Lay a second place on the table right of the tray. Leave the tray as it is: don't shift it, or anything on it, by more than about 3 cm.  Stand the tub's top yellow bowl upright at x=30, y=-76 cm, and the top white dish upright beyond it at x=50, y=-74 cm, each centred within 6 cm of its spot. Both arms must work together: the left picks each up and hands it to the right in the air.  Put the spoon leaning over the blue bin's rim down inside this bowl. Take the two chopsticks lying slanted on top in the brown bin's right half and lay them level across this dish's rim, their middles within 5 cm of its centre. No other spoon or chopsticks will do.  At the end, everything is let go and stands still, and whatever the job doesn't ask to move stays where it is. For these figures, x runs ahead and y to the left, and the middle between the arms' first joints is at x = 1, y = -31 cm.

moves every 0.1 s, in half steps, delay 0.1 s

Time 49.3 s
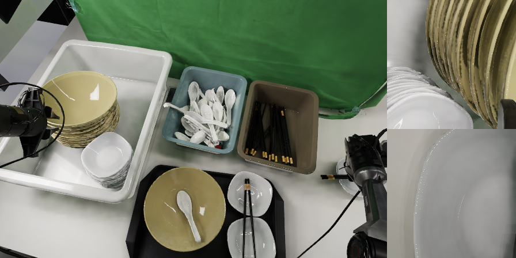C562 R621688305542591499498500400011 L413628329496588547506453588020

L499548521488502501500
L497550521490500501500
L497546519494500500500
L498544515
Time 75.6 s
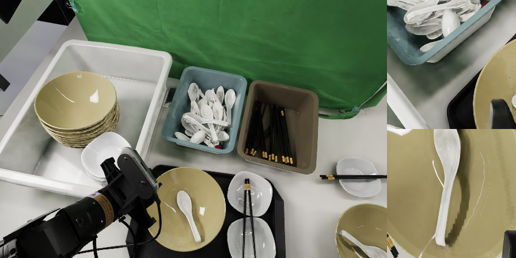C562 R593664232532583547448556436023 L481629284543570557560525424030

R503492497
R503492497
R502492500
R502494500
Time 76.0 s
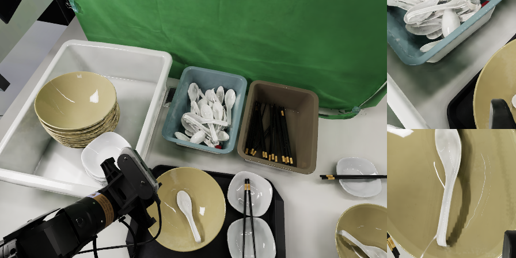C562 R593664231532582547448557436023 L481629284543570557560525424030

hold
hold
hold
hold
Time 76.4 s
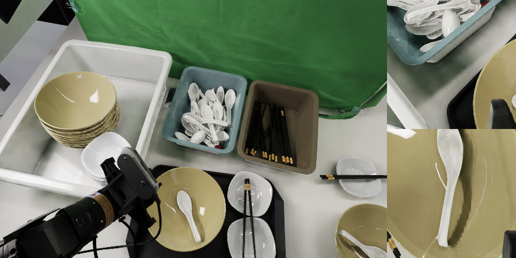C562 R594663231533582546448557436023 L481629284543570557560525424030

hold
hold
hold
hold
